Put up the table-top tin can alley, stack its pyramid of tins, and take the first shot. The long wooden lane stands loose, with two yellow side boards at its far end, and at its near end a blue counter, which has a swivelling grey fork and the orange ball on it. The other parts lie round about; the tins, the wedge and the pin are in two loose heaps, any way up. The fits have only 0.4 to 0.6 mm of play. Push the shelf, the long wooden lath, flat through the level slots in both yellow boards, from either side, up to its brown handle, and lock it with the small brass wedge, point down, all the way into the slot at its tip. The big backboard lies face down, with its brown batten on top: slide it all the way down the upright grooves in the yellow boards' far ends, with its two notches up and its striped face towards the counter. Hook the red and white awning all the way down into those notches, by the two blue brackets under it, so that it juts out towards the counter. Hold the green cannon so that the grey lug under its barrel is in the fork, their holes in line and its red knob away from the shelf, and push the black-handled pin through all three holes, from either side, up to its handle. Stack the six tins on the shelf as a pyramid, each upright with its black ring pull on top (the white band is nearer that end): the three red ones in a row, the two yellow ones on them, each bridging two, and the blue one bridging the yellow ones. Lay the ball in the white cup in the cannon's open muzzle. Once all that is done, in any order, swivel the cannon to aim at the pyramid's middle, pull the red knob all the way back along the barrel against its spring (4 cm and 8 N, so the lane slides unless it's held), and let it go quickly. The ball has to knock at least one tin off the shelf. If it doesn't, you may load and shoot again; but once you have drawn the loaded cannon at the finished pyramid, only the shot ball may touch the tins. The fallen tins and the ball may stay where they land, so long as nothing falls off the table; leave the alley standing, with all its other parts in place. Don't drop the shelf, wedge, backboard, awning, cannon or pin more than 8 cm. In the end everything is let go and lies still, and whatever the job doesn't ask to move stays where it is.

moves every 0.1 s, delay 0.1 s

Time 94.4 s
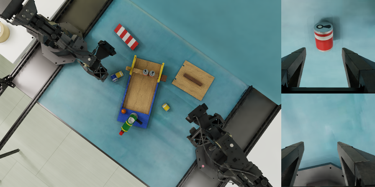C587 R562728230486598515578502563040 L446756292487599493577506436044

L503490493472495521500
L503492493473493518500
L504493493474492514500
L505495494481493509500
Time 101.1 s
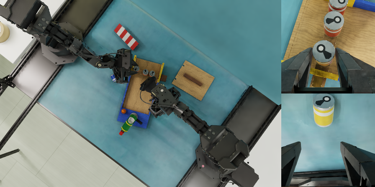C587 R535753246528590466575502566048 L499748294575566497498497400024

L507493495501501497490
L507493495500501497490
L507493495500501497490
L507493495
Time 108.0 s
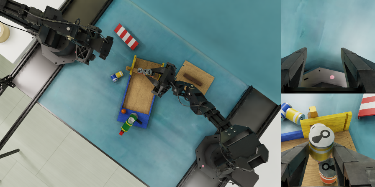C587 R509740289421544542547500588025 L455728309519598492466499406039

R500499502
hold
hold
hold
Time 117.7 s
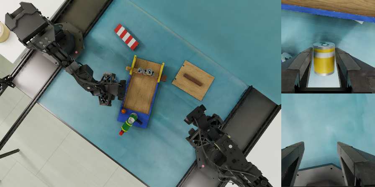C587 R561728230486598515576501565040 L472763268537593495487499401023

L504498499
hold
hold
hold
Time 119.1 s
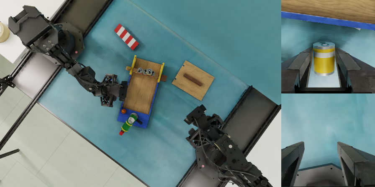C587 R561728230486598515576501565040 L474765267538592494487499401023

L499501502
L499502502
L499501502
L498502502
L499501502501500499514
L499501501501500499514
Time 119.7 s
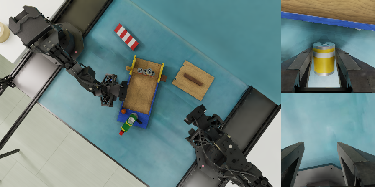C587 R561728230486598515576501565040 L474765267538592494487498401024

L498502501501500500512
L497502501
L497501500
L498500500
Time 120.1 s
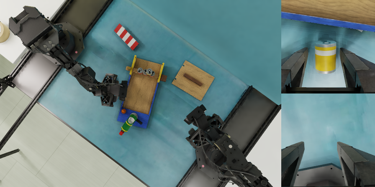C587 R561728230486598515576501565040 L474766268538592494488499401036

hold
hold
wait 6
L498490500
L495480500
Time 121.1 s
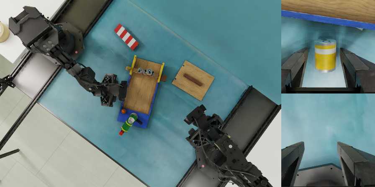C587 R561728230486598515576501565040 L473765268538592495488499401036

L495471501504499505500
L495468501509498510500
L499473498511495522511
L502480496510493531511
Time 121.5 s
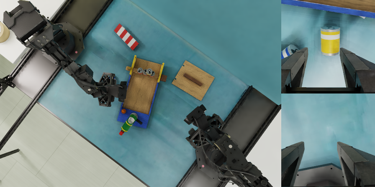C587 R561728230486598515576501565040 L470758269529596503488507401039

L505488498506493538506
L505491499501493541500
L505493497496495537500
L504494497494496532500
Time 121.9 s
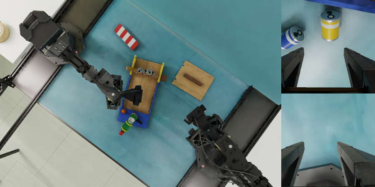C587 R561728230486598515576501565040 L470754269483598512488510401047

L504495496494498522500
L505495497494498514500
L504496497496499507500
L505496497497499502500
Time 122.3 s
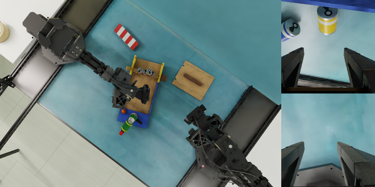C587 R561728230486598515576501565040 L470753268458590507488502401047

L505496498
L505497498
L506497498
L506497498
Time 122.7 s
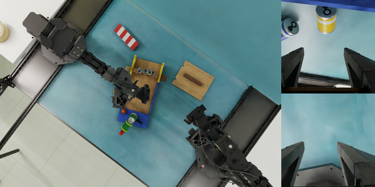C587 R561728230486598515576501565040 L470753268456590506488501401047

L505497499
L503498500
hold
hold
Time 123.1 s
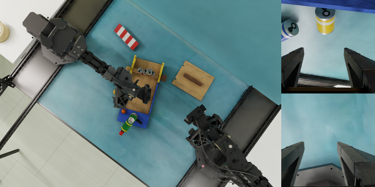C587 R561728230486598515576501565040 L471753268457590505489500401047

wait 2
L499504500
L499507500
L498516500
L496525501
L495530502
L496531503
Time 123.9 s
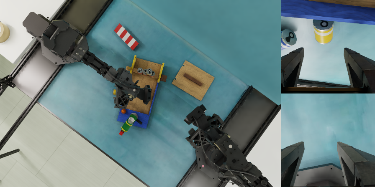C587 R561728230486598515576501565040 L471758267458591504489499401047

L495524502
L494518502
L495510502
L495506502
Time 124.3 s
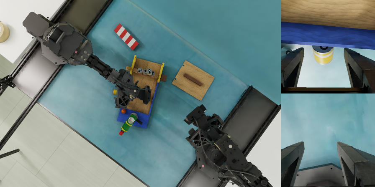C587 R561728230486598515576501565040 L471764267458591503489499401047

L495504502
L495504502
L494504502
L496502501
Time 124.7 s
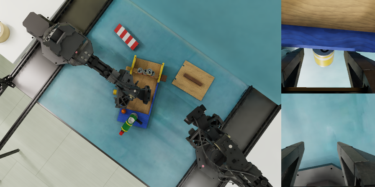C587 R561728230486598515576501565040 L471765267458591504489499401047

L497501500
L498501500
L499501500500500500460
L500500500500500500460
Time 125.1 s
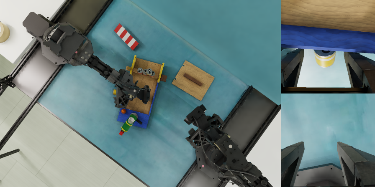C587 R561728230486598515576501565040 L470765268457590504489499401040

L499500499500500500467
L500499500500500500477
L500500500500500500477
L500500500500500500477
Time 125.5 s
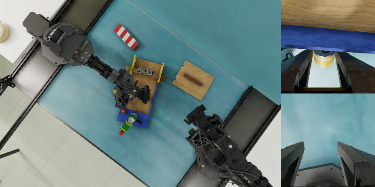C587 R561728230486598515576501565040 L470766268457590504489499401024

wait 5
L500496500
L499493500
L501479501499500499490
L501467501498499497490
L505449509495496491490
L508438517492493487490
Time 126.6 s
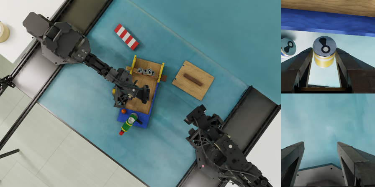C587 R561728230486598515576501565040 L469759268458591503489498401024

L514442524488492479490
L518451528485491472490
L522463525483493465490
L524469523484494462490
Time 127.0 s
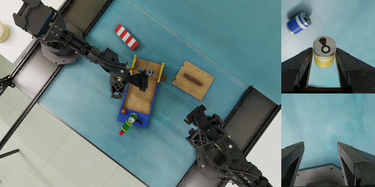C587 R561728230486598515576501565040 L473741275483598487495486401024

L527475521486496461490
L530478521488496460490
L534482520491497458490
L536484520493497458490
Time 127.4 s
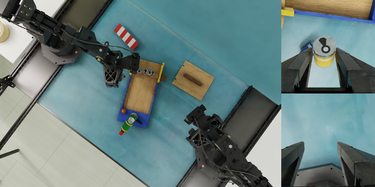C587 R561728230486598515576501565040 L481733282529591471489473404024

L538488518497498460490
L539492517499497462490
L539499514503498465490
L539506513506499467490
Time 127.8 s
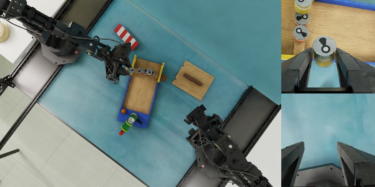C587 R561728230486598515576501565040 L493730287567567468478477405024

L531515510508499474490
L525520508509499479490
L516520505507500487490
L510516502505500492490
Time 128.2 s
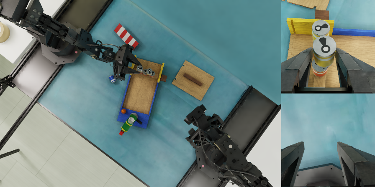C587 R561728230486598515576501565040 L503735291585547474474493404024

L505509501503501496490
L502505500
L502502500
L502501501
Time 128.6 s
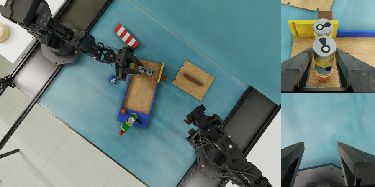C587 R561728230486598515576501565040 L505738291586544475473498404024

hold
hold
hold
hold
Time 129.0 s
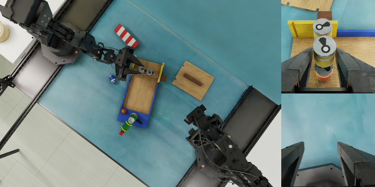C587 R561728230486598515576501565040 L505739291586543474472499404024

hold
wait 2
L503504500498499500490
L507507499497499500490
L506508499
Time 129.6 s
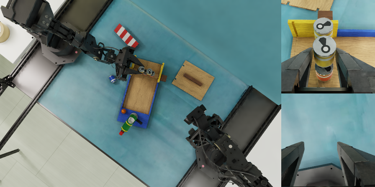C587 R561728230486598515576501565040 L505740291586543475473497404024

L506506498
L505502498
L504500497
L504499498
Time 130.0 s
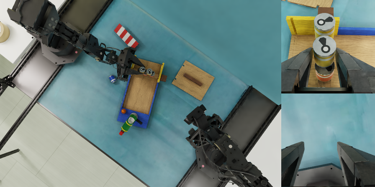C587 R561728230486598515576501565040 L506743291586543474473496404024

L502499498
L502498499
L502498499
L502499499
L502498499
L501499499499500500516
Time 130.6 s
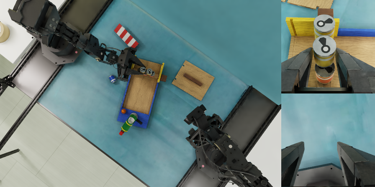C587 R561728230486598515576501565040 L507743291587543474473496404024

L501499499499500500516
L501499500499500500514
hold
hold
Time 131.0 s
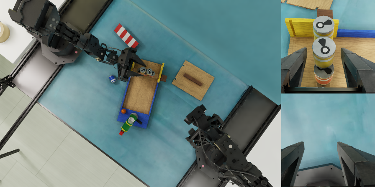C587 R561728230486598515576501565040 L507743290587543474473495404039

hold
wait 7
L494492502
L488485503
L480474504502502502500
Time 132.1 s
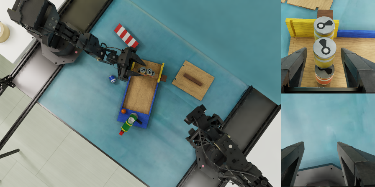C587 R561728230486598515576501565040 L507741291587543474473495404039

L475470504504505505500
L471480499510509513509
L470493496515513518509
L468505492518516524505
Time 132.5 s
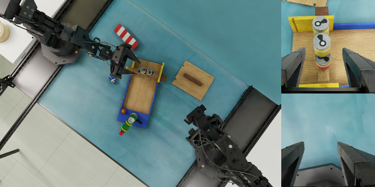C587 R561728230486598515576501565040 L498733292580553472467499406045

L467510490519517526500
L467514490522518527500
L468516489523519528500
L469519490524519528500
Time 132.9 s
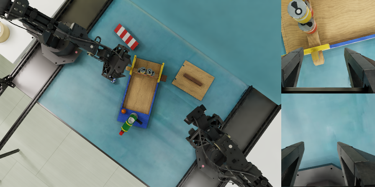C587 R561728230486598515576501565040 L487737289553581475448507415048

L470521491525519528500
L472520492526518528500
L474519493526517528500
L477519494527517528500
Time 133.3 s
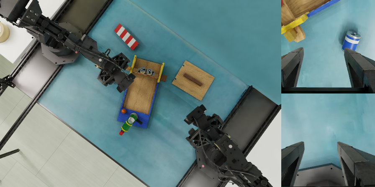C587 R561728230486598515576501565040 L477744287517598495429509430048

L479518495527516527500
L483516497525513524500
L487514498522511521500
L492509499516508514500
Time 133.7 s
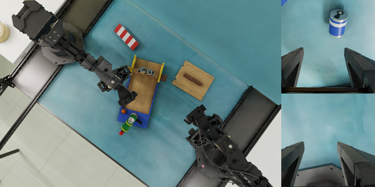C587 R561728230486598515576501565040 L471751286487596525416503445048

L495506499511505510500
L496502499506503505500
L497500499502502503500
L498498499
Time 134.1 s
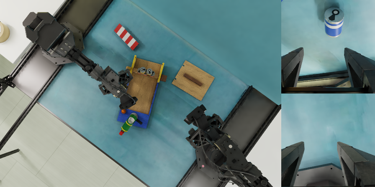C587 R561728230486598515576501565040 L470753286479591537414501449048

L497499499
L497499498
L497498498
L497499499
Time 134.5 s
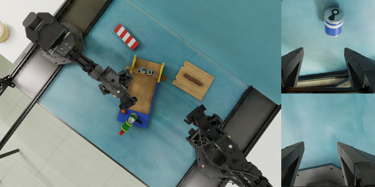C587 R561728230486598515576501565040 L470753286479590537414500449048

L499499499
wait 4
L498503499
L497506498
L495516497501498500500
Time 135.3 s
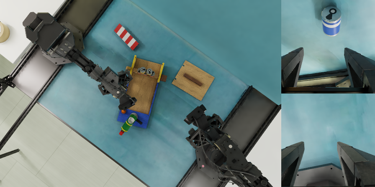C587 R561728230486598515576501565040 L469753285479590537413500450048

L492524497501497500500
L493529500
L494530502
L495524504
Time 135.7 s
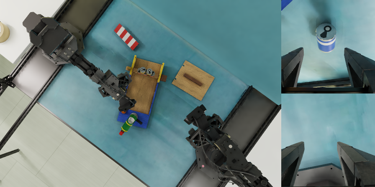C587 R561728230486598515576501565040 L468760284479591536414500449048

L496518504
L497510504
L496506504
L496504504
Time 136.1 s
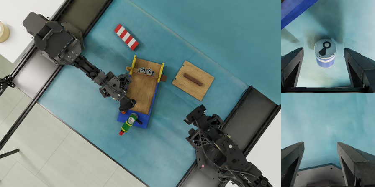C587 R561728230486598515576501565040 L468765283479591536414500449048

L496503504
L496503504
L496503504
L497502504
L499501502
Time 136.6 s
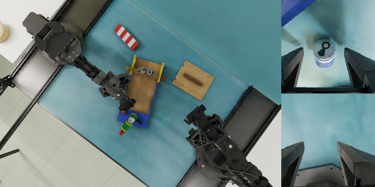C587 R561728230486598515576501565040 L467765284478590537414500448048

L499501501500500500460
L500501501500500500460
L500500500500500500466
L500500500500500500477
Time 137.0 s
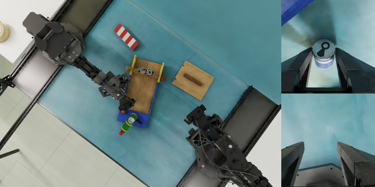C587 R561728230486598515576501565040 L467766284478590537414500448024

L500500500500500500477
L500500500500500500477
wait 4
L500496500
L500493500
L501482500497499498490
L503471499494498495490
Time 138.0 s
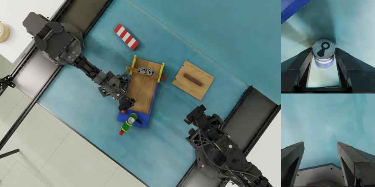C587 R561728230486598515576501565040 L467765285477590537414500448024

L509461498484494486490
L514457499475491479490
L522457501471487474490
L526459501470486472490
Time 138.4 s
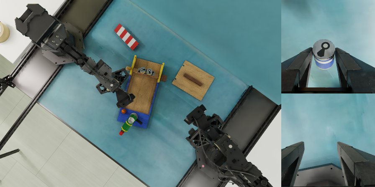C587 R561728230486598515576501565040 L469753284492598518418504442024

L531462502471485472490
L534462502472484471490
L538463503474484471490
L541462504475484470490
